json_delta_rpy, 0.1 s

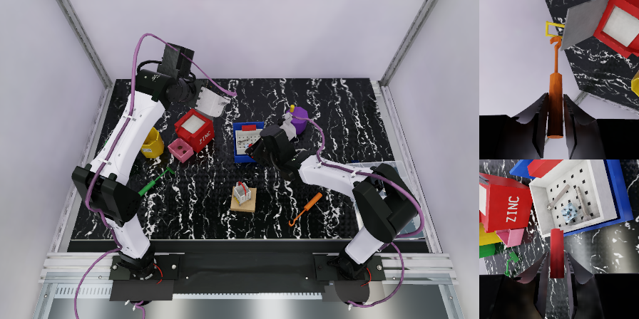R 346 -15 111, 72 35 -60, -18 -74 -65, 14. L 446 171 307, 63 -22 -74, -66 36 -66, 16. Camera -176 11 952, 51 1 -86, 0 -100 -1

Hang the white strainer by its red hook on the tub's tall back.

{"right": {"position": {"x": 2.7, "y": 0.1, "z": -0.9}, "rotation": {"roll": -0.4, "pitch": 0.2, "yaw": -0.3}, "grip": 0.00}, "left": {"grip": 0.00}}
